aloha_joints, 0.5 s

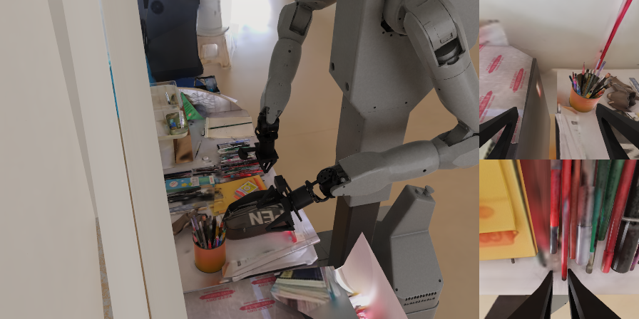R joints -19 -45 75 94 -105 -25 -53, 313 -175 15, 3 1 -100, 0 -100 -1, 17. L joints -29 7 7 -115 8 22 3, 453 298 256, 90 0 -43, 0 -100 0, 89. Torso joints -106. Base. Head -25 62. Camera 814 1452 1469, -19 -75 -64, -97 24 0
[-0.507, 0.122, 0.120, -2.009, 0.141, 0.388, 0.060, 0.99, -0.329, -0.793, 1.314, 1.633, -1.831, -0.443, -0.922, 0.19, -0.106, 0.000, 0.000, 0.000, -0.431, 1.077]

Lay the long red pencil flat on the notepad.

[-0.507, 0.122, 0.120, -2.009, 0.141, 0.388, 0.060, 0.99, -0.329, -0.795, 1.314, 1.633, -1.833, -0.434, -0.922, 0.04, -0.106, 0.000, 0.000, 0.000, -0.431, 1.076]
